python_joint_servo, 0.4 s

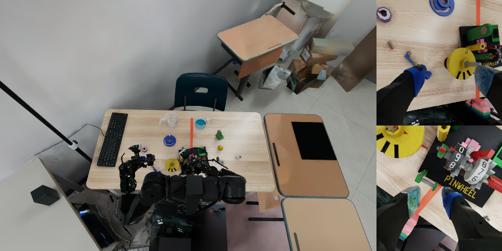R joints 22 19 -67 112 18 -31 -82, 200 21 148, 32 23 -92, 64 -77 3, 24. L joints 32 -34 -35 118 -70 -6 68, 221 242 211, 57 -34 -75, -1 -91 41, 55. Camera -172 31 1268, 50 0 -87, 3 -100 2
right.servo_j([0.381, 0.332, -1.171, 1.962, 0.308, -0.549, -1.425])
right.gripper.move(0.024)
left.servo_j([0.550, -0.586, -0.618, 2.063, -1.225, -0.097, 1.192])
left.gripper.move(0.055)

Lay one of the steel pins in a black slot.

right.servo_j([0.094, 0.497, -1.008, 2.147, 0.145, -0.704, -1.375])
left.gripper.move(0.056)
